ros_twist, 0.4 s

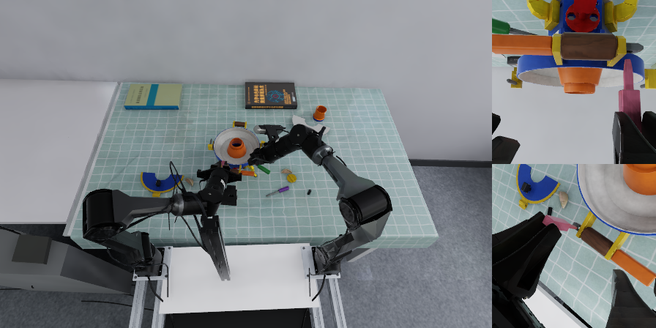R 281 -52 210, 11 60 -79, 42 -75 -51, 24. L 272 56 199, 86 -10 -50, 11 99 -1, 13. Camera -194 -8 968, 52 -2 -85, -1 -100 2

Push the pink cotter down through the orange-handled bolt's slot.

right_twist: {linear: {x: 0.000, y: 0.000, z: 0.000}, angular: {x: 0.00, y: 0.00, z: 0.00}}
right_gripper: {position: 0.025}
left_twist: {linear: {x: 0.001, y: 0.000, z: -0.013}, angular: {x: 0.00, y: 0.00, z: 0.00}}
left_gripper: {position: 0.009}
